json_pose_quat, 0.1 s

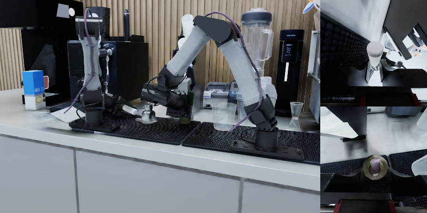R 212 11 40, 93 -14 -34, -14 -99 2, 55. L 204 256 37, 65 -65 -39, 30 -25 92, 27. Camera -831 -329 306, 90 39 -21, 40 -92 0
{"right": {"position": [0.212, 0.011, 0.040], "rotation": [0.050, 0.818, -0.054, 0.571], "gripper": 0.055}, "left": {"position": [0.204, 0.256, 0.037], "rotation": [0.515, 0.764, 0.334, 0.200], "gripper": 0.027}}

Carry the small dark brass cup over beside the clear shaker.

{"right": {"gripper": 0.087}, "left": {"gripper": 0.046}}
